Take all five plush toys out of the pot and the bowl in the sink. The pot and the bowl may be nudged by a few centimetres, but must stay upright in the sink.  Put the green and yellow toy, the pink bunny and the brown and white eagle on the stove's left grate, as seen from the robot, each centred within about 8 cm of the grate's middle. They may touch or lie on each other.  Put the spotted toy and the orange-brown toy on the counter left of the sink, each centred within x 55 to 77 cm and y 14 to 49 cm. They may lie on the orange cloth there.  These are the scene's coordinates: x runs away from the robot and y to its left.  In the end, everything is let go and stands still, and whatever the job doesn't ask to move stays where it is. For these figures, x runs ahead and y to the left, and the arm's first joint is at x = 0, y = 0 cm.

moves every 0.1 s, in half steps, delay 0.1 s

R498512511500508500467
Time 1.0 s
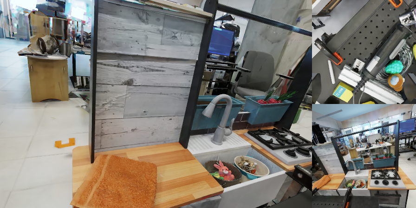C521 R611474309502600499593498464085

R498526520503518499467
R496562546505540499468
R495588564505558499483
R492614584505574499500
R491620590506580497500
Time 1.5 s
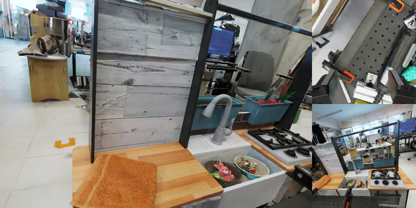C521 R610485318503600502581499441052

R491628594508584498500
R492628593508584498500
R493628591508582498500
R491628590506582497500
R491628590506582497500
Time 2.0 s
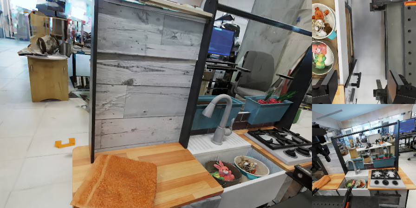C521 R608512340507600507529504404052

R492628593508584498500
R492626593508584498500
R492626593508584498500
R491626590508584498500
R493628591509584496500
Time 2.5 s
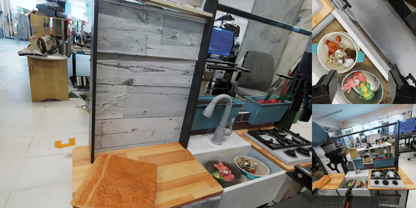C521 R607539361513599507465511407052

R492634584508572498500
R494636578505562499500
R497636561503534499500
R499630553500516500500
R500598532
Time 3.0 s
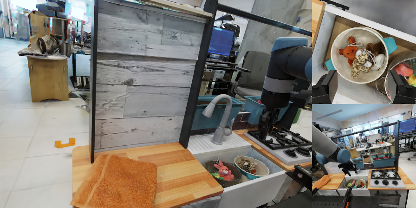C521 R606568379518598505427516433052

R499568521
R500530504
R500518500
R500506496
R500506496
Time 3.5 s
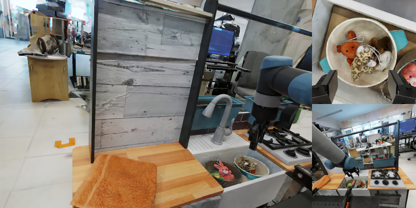C521 R605579383517598505427516433052

R500504496
R500504496
R500504496
R499504497
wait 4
R503512499500498500500
R504524500
R512554503498494503500
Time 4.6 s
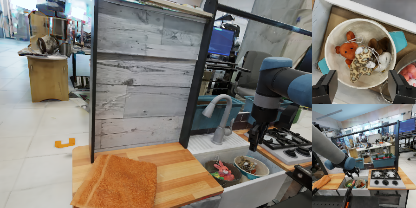C521 R606581383517598504427516433052

R517576503496492507500
R520588505498490508500
R517582507499492506500
R512566507
R510554506
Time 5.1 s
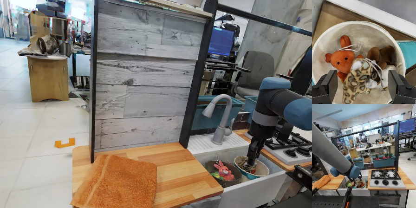C521 R609597383513599503430511429052

R507538504
R506532506
R504518505500500500460
R504508505500500500460
R502498504500500500460
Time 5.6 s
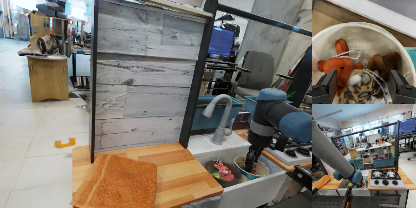C521 R610605384513599503431511429044

R502498504502500501463
R502498504502500501476
R501500503500500500476
R502488501500498500476
R502478501
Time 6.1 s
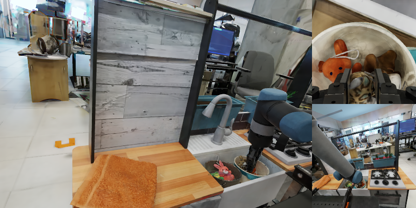C521 R610605384513599503430511429023

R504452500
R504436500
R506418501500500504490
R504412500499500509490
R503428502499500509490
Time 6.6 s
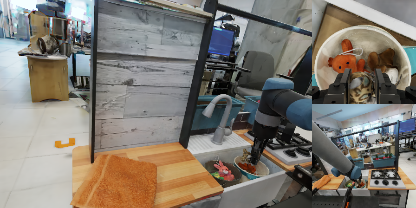C521 R611594384511599502431510428022

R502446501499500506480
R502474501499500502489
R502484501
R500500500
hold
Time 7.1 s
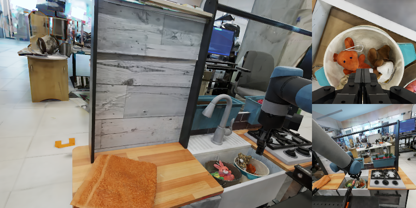C521 R611586383508600501430506429001

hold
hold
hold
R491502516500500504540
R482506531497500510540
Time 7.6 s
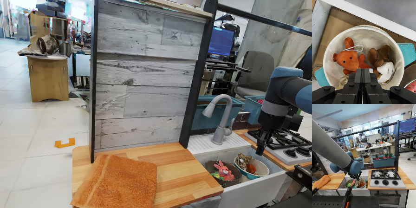C521 R611586383508600501430506429001

R475510543497500512540
R476512541496500514540
R487510527499500509533
R496506511498500503520
R501504498500500500507
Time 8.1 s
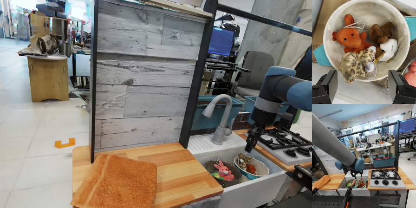C521 R607588391500600500430500429056

R501504498
R498504499
hold
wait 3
R502502501498508503490
R505504503498518508490
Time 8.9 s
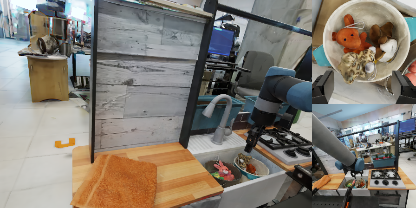C521 R607588391500600500430500429059

R511508504496542519490
R517510507495560527500
R522512510492578537500
R523514511493584540500
R518514508493576535500
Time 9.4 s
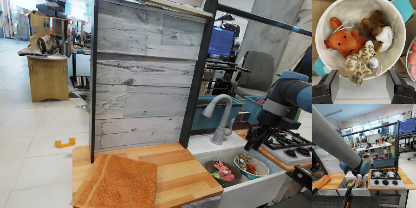C521 R610590393481598500410482461049

R512514507494564529500
R504516505496538519500
R502522504498522511500
R492540502499506502500
R484556504
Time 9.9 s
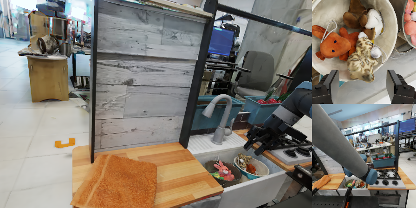C521 R612594394465594507406466496049

R479556504
R482546503
R489528503
R492520502
R496508502500500500460
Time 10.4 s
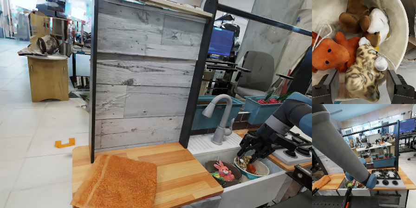C521 R608604395466594507406466497049

R497504501500500500460
R499500502500502500460
R497500501500502500466
R498500499500500500471
R498502499500500500472
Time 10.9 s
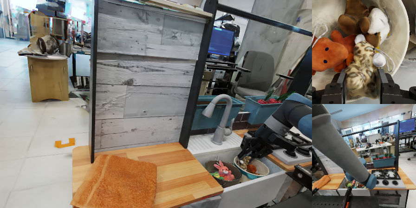C521 R608604395466594507406466497028

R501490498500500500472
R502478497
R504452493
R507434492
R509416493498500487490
